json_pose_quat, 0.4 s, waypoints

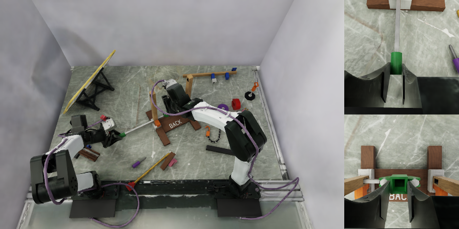R 373 -21 99, 63 35 -70, 48 -88 0, 30. L 241 224 62, 42 -80 -43, -88 -47 2, 20. Camera -180 -11 963, 51 -2 -86, -1 -100 1
{"right": {"position": [0.373, -0.021, 0.099], "rotation": [0.098, -0.892, -0.227, -0.378], "gripper": 0.030}, "left": {"position": [0.241, 0.224, 0.062], "rotation": [0.281, 0.730, -0.428, 0.452], "gripper": 0.020}}

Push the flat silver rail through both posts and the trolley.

{"right": {"position": [0.372, -0.021, 0.098], "rotation": [0.097, -0.893, -0.227, -0.376], "gripper": 0.000}, "left": {"position": [0.247, 0.213, 0.063], "rotation": [0.286, 0.722, -0.431, 0.461], "gripper": 0.000}}
